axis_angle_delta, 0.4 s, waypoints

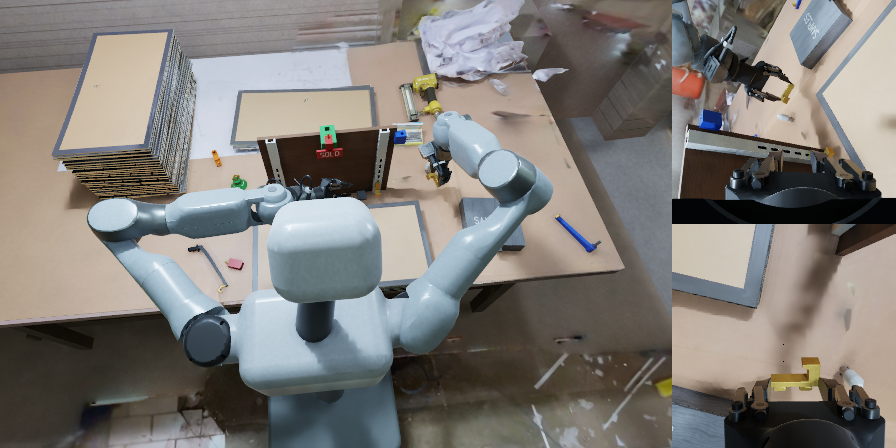R 552 -444 98, 13 -12 -98, 96 25 10, 54. L 438 -122 248, 43 -74 -52, -53 26 -81, 33. Camera -193 -37 1215, 47 -3 -88, -9 -100 -1

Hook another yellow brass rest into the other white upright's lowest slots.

right position: -6.5 13.9 4.9; rotation: 0.50 0.18 -0.85 22.5; gripper: 1.4
left position: -0.7 -4.3 -3.4; rotation: 0.46 -0.85 -0.25 27.9; gripper: 3.2
